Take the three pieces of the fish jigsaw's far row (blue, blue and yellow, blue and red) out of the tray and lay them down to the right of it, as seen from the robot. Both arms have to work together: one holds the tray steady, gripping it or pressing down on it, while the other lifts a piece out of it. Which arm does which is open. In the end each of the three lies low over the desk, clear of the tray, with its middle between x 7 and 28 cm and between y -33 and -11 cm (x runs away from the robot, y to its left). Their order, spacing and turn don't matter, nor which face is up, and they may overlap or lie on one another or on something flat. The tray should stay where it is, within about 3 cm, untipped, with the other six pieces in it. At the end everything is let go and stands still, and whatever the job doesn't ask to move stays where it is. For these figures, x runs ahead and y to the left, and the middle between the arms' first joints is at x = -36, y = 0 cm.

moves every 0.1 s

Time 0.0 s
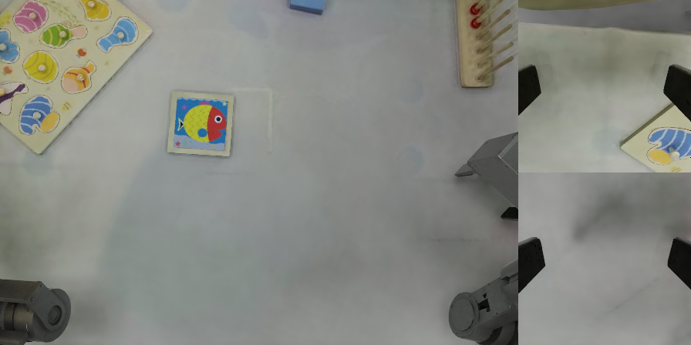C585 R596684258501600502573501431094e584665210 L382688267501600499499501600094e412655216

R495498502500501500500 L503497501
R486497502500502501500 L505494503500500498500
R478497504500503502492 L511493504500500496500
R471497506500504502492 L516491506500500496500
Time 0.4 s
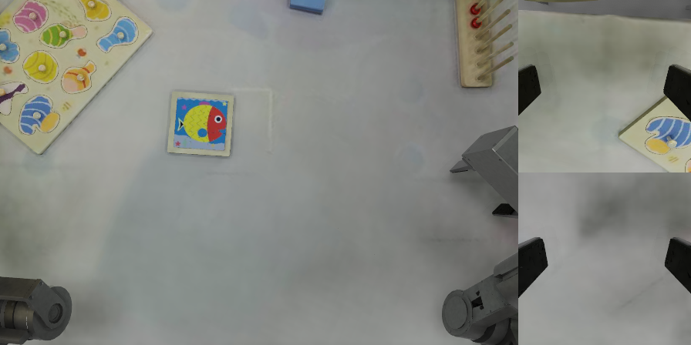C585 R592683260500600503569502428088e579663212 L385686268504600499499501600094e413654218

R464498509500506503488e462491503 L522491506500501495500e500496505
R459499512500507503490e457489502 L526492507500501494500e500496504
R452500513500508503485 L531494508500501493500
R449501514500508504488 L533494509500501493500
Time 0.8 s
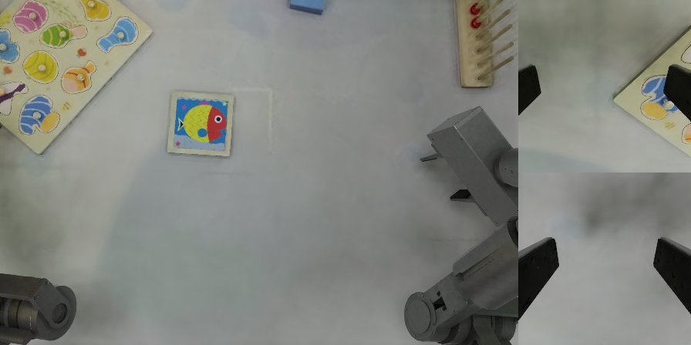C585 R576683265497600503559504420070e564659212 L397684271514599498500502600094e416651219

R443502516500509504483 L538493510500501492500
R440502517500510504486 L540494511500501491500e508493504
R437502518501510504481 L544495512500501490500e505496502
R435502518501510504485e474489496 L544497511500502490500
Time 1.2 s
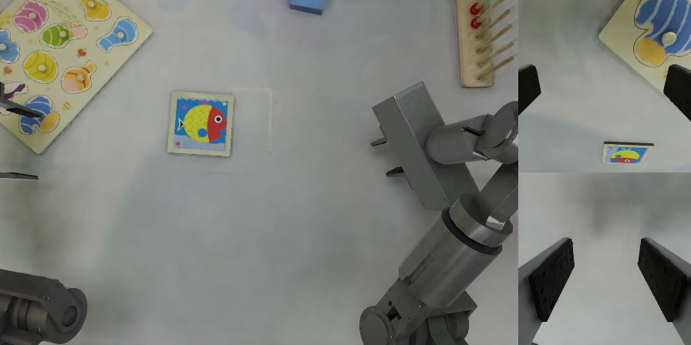C585 R552684273493600505544508411046e547653210 L415682275527596498501502600094e421648220

R433502518500511505481e481490498 L545497511500501490500
R436503519500511505485 L546497511499501489500
R435502518501511504481 L546499512499501489500e500500500
R434502517501511504485 L544500512500501490500e495504499
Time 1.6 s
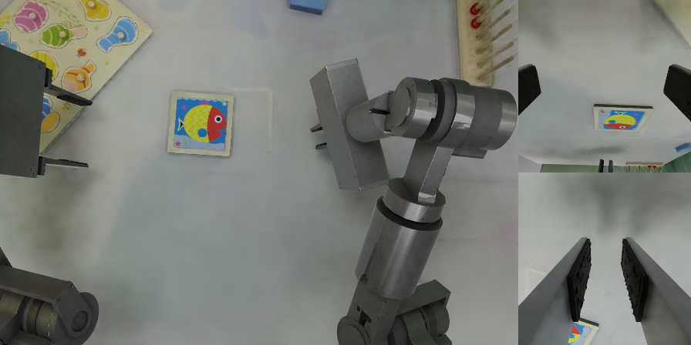C585 R525685281488599508525511404020e540648210 L435681280543590497503502600094e425646220

R438502518501510504485e501493510 L542502510500502491500
R441502517500510504489e502491514 L541503510500501491500
R446502515500509503491 L539503510500501491500e496504499
R448501514501508503495 L536505509500501492500
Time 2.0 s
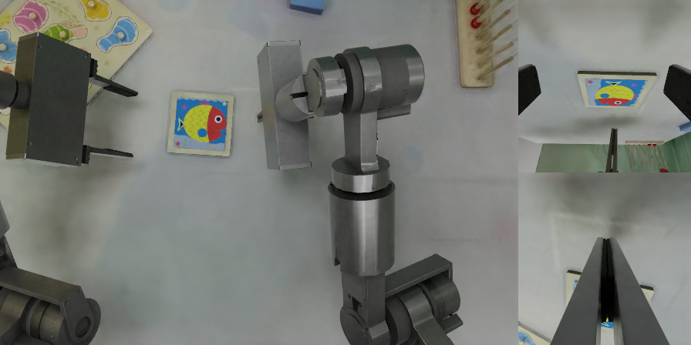C585 R503687289485598511508513401000e540643215 L452683285554584496505501600094e425647219

R453501512501508503500 L530507508500501493500
R458501511500507503500 L527507507500500493500e492505499
R465500508500505502500 L522508506500500494500e486508500
R469499507500504501500 L516510504500501496500
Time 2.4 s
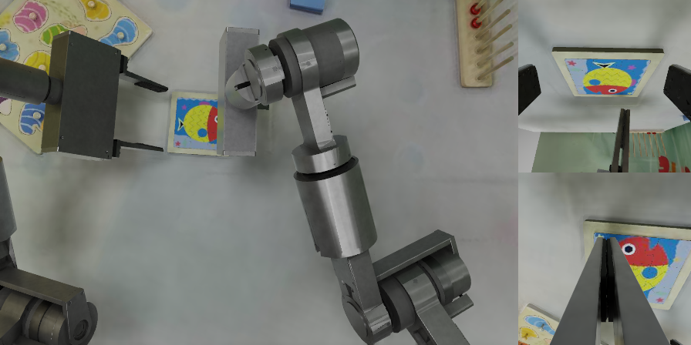C585 R487687294482597514497514401000e539637221 L463686287562578496505501600094e423650218

R477500504500503501500 L510509503499501497500
R482499502500502501500 L506508503e484507501
R489500499 L502504502e484507500
R495500497 L498502501
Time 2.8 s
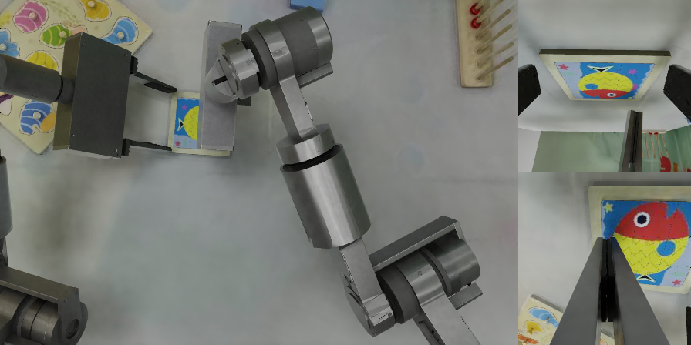C585 R482687296482597515494514401000e539634224 L465690288563577495506502600094e418651219

R497500496 L499500502
R497501496
R497501496 L499499501
R497500496
R498500497
hold
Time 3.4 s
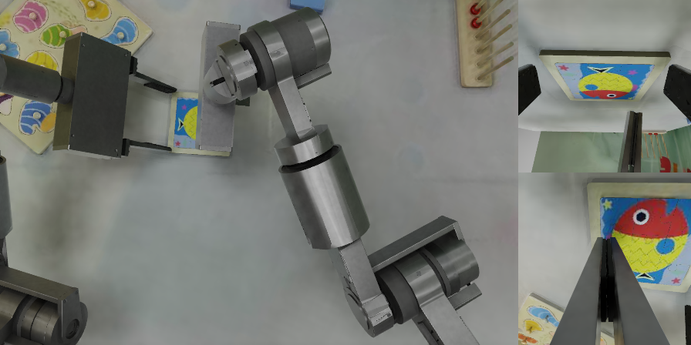C585 R481687296482597515494514401000e539634223 L465690288563577495506502600094e418651219

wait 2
R498500500501500500500 L502501500
R497501499502500501500 L504502500
R495502499502500502500 L507504500e487506500
R493502499503499502500 L509505500e482507500
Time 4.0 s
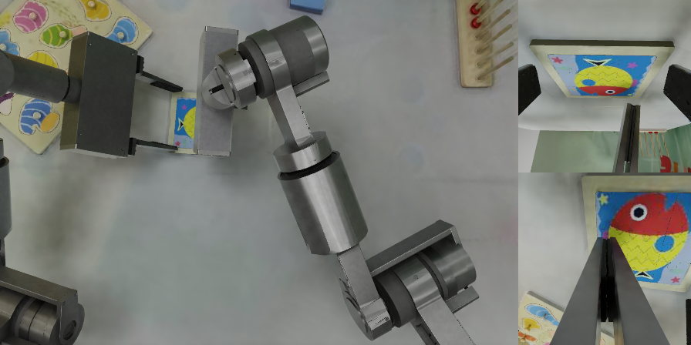C585 R480688295480597517494516401000e539636222 L468690288564577495506502600094e416652219

R492503499504499502500e507511497 L504507500
R490503498504499503500e509513497 L502506500
R489503498505498504500 L500505499e483505500
R490504499505499504500 L499504499e478506501
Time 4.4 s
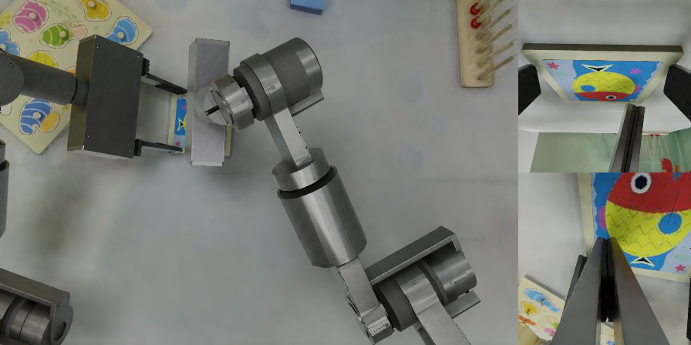C585 R475689294475594523495522403000e541641219 L469692288564577495506502600094e411654219

R488505497505499503500 L497505499
R488504498505499503500 L498504500
R489504498505499504500e512513497 L498503500e485503501
R490503498505498504500e515512500 L498504499e481503501
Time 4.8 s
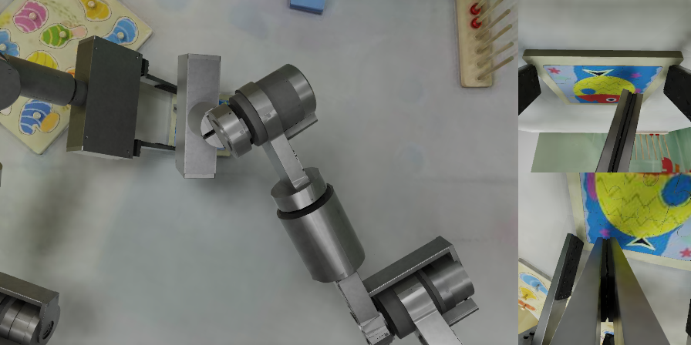C585 R470690293469590529495529404000e542646216 L469693288564576495507501600094e406655219

R493503499504498502500 L499504498
R493503499503499502500 L502502497
R494502499503500502500 L504501496
R496501499e510504504 L504501496e488503500
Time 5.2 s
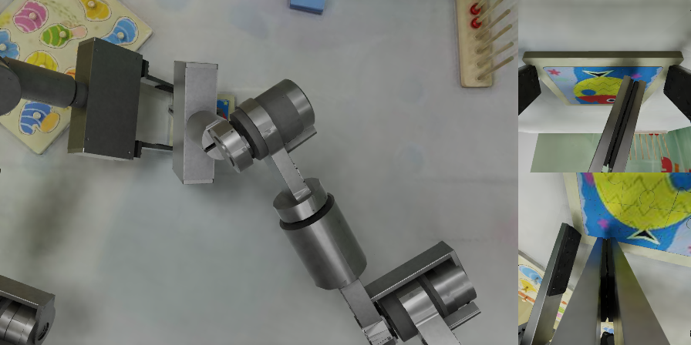C585 R467691293466588533495533406000e545649215 L470693287564576496506500600094e404655219

R498502499e512501509 L504502495e484503501
R501503502 L503502495
R501504501 L501501497
R500503500 L500502498
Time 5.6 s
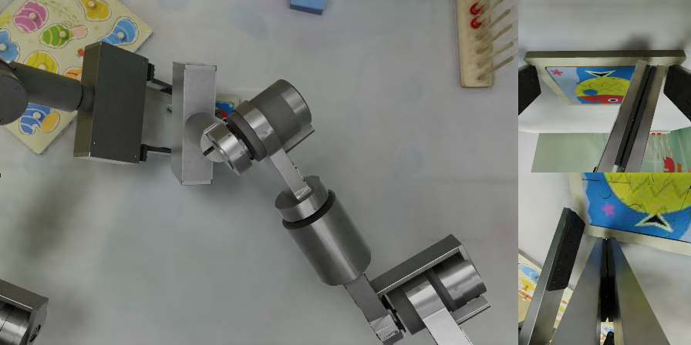C585 R467691293466588534495534406000e547649217 L472693286564576496506500600094e401656219

Re506500504 L500502499e491500501
Re506500505 Le491500501
L498501499
hold
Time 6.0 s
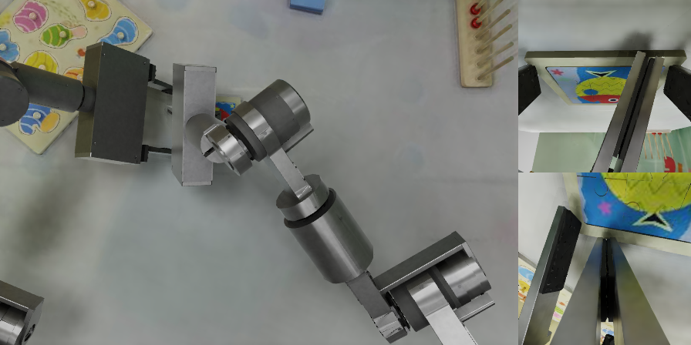C585 R467692293466588533495534406000e548649218 L472693286565576496507500600094e399656219

L499502499
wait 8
R501501502
R501501504
R501502506500499500500
R501501506
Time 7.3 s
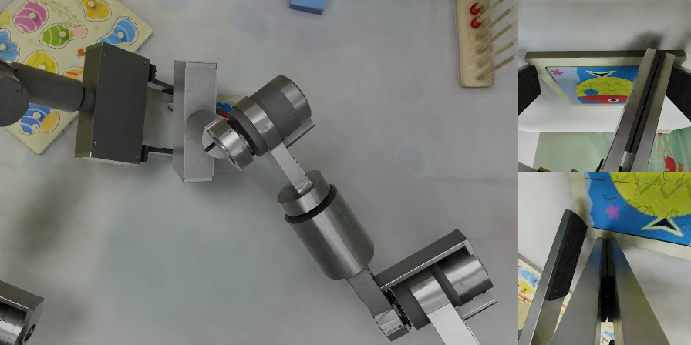C585 R467693294466588533495534406000e549649218 L472693286565576495507500600094e399656219

R501502503e508498507
R501502501e508499506
R502502501
R502501500
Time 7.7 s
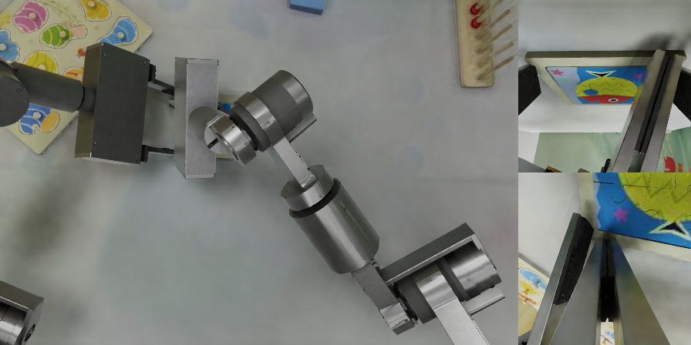C585 R467693295465588533496534406000e551648221 L472693286565576495507500600094e399656219

R503501499
R504501499
R505501500e509501504
R505501500e509501505
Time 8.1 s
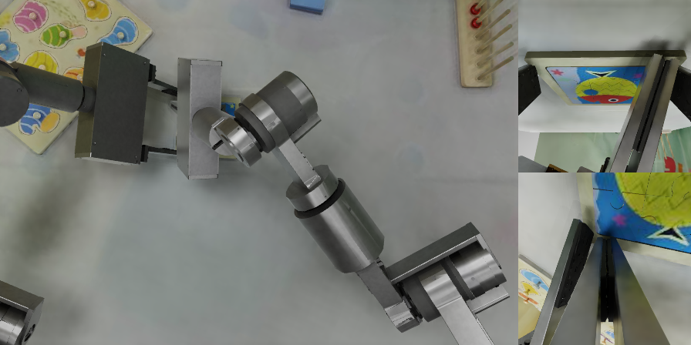C585 R468693295465587534495534406000e552649221 L472693286565576495507500600094e399656219

R505501500
R504501499
R503502500500502495500
R502501501500504489500
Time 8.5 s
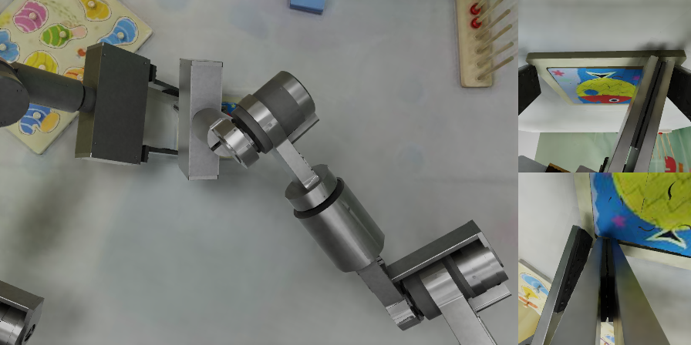C585 R469693295469589534495534406000e551647222 L472693286565576495507500600094e399656219

R500500500499504487500
R500500500499504488500 L498501499
R500500500499504488500
R500500500499504487500 L499502500
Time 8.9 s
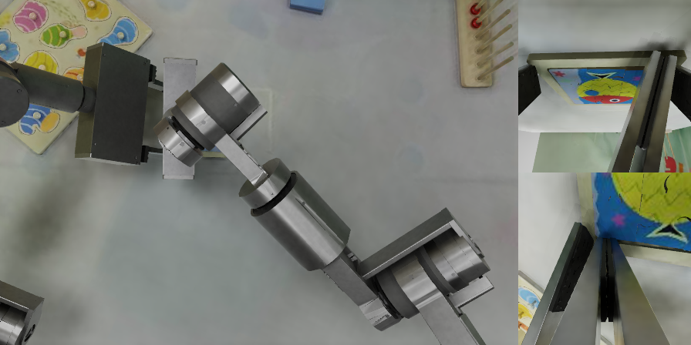C585 R469694295488593534495534406000e542637225 L472693286565576495507500600094e399656219

R500498500500502492500 L499502500
R502494503
R501495500
R501496500
